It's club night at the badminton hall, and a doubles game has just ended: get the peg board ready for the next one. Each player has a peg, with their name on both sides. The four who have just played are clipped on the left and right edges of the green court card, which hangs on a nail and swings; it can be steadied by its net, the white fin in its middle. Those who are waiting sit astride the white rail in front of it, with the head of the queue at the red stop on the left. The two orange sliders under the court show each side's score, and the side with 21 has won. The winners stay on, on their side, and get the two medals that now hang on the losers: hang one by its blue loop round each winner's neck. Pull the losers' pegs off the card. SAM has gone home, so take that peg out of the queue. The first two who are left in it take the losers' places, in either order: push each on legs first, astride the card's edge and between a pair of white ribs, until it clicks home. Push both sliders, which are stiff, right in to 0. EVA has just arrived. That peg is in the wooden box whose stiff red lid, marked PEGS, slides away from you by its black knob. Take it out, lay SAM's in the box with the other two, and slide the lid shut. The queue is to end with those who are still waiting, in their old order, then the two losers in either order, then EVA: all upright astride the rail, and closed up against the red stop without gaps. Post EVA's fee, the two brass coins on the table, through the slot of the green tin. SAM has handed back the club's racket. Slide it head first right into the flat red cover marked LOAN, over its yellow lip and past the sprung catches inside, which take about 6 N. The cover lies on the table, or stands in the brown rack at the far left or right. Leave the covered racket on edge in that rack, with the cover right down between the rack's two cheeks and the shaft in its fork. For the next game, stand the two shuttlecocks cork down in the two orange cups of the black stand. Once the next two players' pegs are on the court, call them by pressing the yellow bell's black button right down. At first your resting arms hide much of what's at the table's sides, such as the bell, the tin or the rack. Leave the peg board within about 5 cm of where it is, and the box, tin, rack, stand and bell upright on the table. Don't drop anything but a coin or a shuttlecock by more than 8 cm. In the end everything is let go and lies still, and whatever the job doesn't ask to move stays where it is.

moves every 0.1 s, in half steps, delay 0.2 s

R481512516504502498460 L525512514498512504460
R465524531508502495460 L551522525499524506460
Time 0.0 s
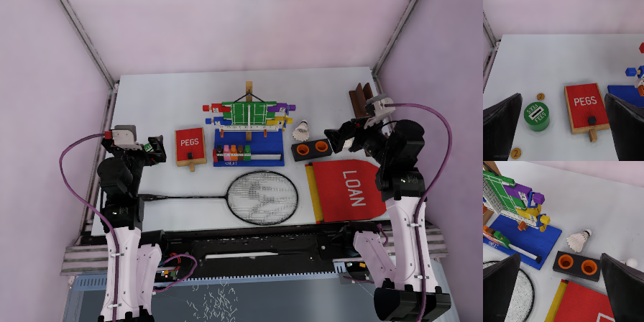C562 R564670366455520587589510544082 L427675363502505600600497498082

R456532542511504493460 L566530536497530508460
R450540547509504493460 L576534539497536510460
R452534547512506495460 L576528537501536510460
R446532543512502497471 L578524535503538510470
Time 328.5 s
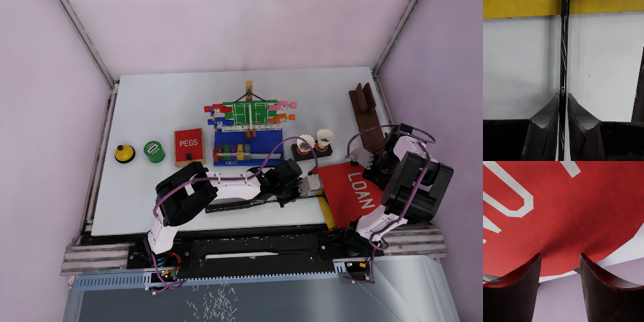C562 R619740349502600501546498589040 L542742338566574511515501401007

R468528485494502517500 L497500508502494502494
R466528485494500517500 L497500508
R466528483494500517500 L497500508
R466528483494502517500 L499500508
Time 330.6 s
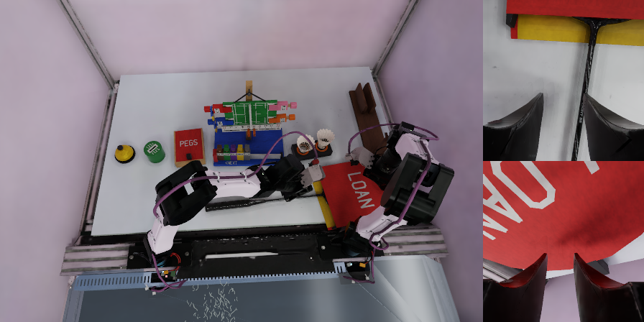C562 R616736347497600497550504587027 L545737345570568522525506403040

R472464503508544499500 L422494457488510519500
R474470502506542501500 L419468475493504513500
R474474502506542499500 L417462488497502506500
R476474502508540499500 L409478492497500508500
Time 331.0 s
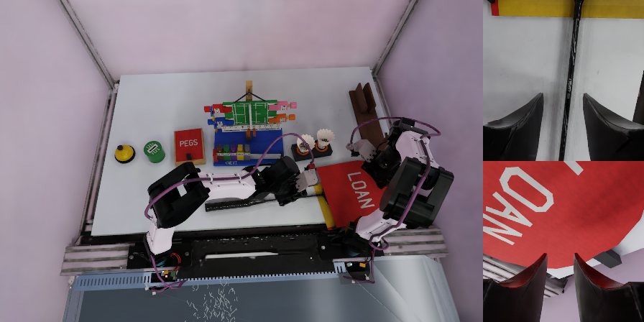C562 R611733347494600500568504573027 L538733340569571517521503402040

R474474502508540499500 L398486501497496508500
R474476500508540499500 L398488505495496509500
R472480499506540501500 L394492506495494509500
R472484497504540502500 L390492508495494507500
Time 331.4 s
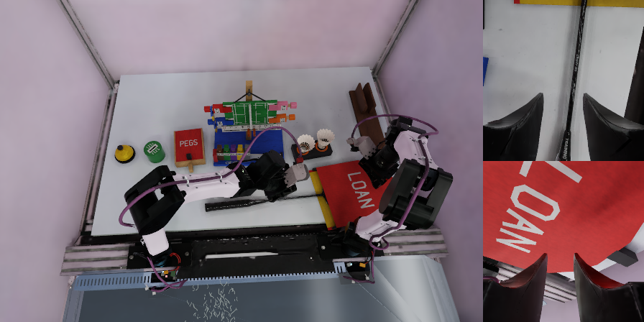C562 R608731347492600503579505562027 L528727342569569520524504403040

R472484497506542501500 L390492504495494507500
R472484499506542501500 L390496500493496507500
R472482499506542501500 L392496500491496509500
R472482501506542501500 L393498496491498509500
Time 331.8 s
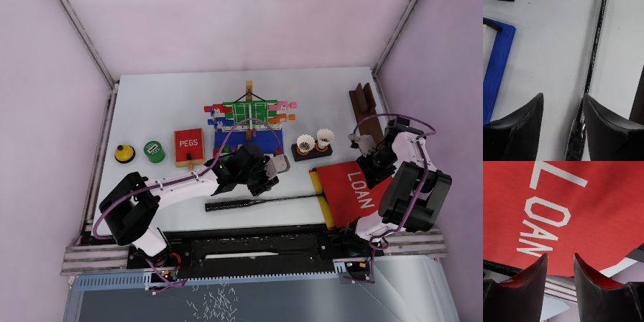C562 R604732346489599504588508547027 L514721346570567525531504405040

R472484501506542501500 L395502494489498509500
R470486501506542501500 L395504490489498507500
R472484503508542501500 L397502489489500507500
R474484504510542501500 L401504489488500505500
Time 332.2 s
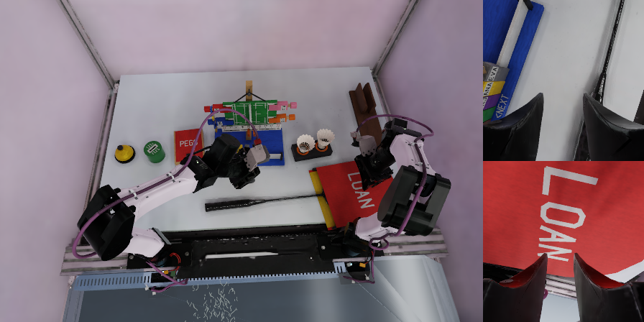C562 R598731344487599505595511528027 L499714351570565531537504407040

R474484506510542499500 L403502489488500505500
R475486510510542499500 L404504487486500505500
R475486512510542499500 L408506484486500503500
R477488512510542499500 L412504484486500503500
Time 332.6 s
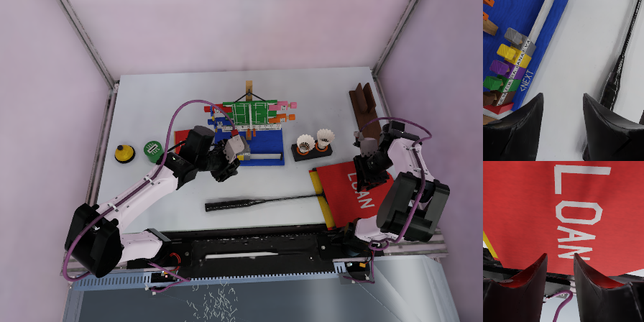C562 R594731342485599507599514510027 L485708356569562537543505410040

R477486512512544499500 L415496488486502499500
R477486512512542499500 L421492489488502499500
R477486514512542501500 L423482493490502497500
R479488514512542501500 L427470497493502495500
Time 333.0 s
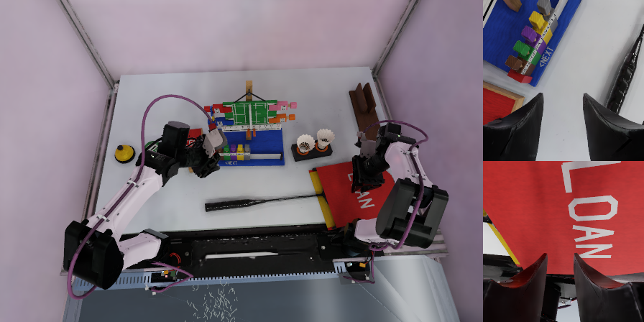C562 R590731341485598510599516494027 L472707358567563540548503413040

R479488514512542501500 L429466496493502493500
R477488514512542499500 L430466498493500493500
R477486514512542499500 L432470498493498493500
R479488516510542499500 L434476500491498491500
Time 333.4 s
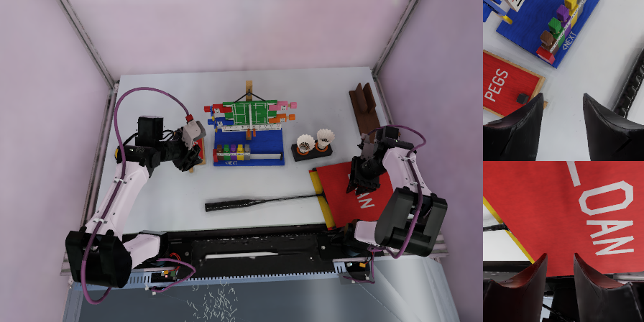C562 R586731340484598513595519477027 L458700363565560546554505416040

R488488517510534499500 L457490494487502491500
R490490517510534499500 L457490496487500491500
R488490517512534499500 L456486500489500491500
R483490514512536499500 L442478507491494491500
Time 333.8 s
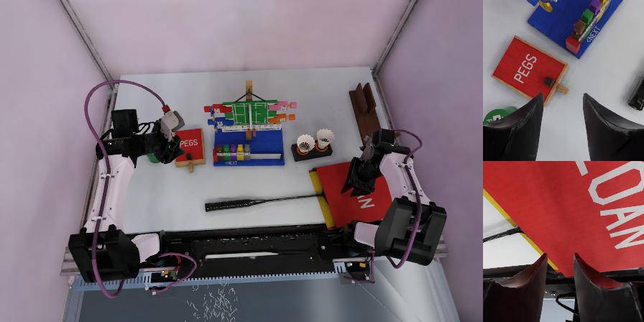C562 R582731340484598515589521460027 L446695367563558551560505420040

R487488515512532497500 L450482507491494491500
R483488516512540499500 L479494494489502491500
R479490516512548499500 L504506484489508489500
R475490512510556501500 L512508479489508489500
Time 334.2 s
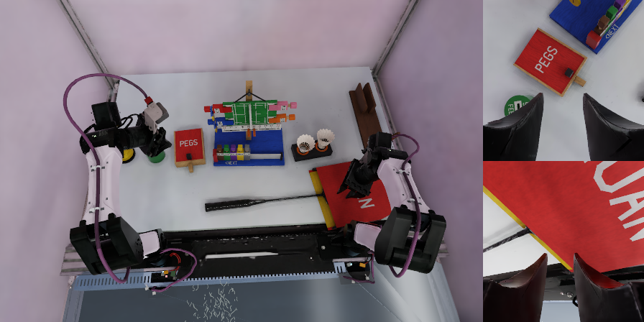C562 R579731339484597518583523449027 L437691371559557556565507425040

R473490513510562499500 L514508481489508491500
R477490514512566499500 L512508481489506491500
R479492514512570499500 L512510483487506491500
R481492516512572499500 L512508483489506491500
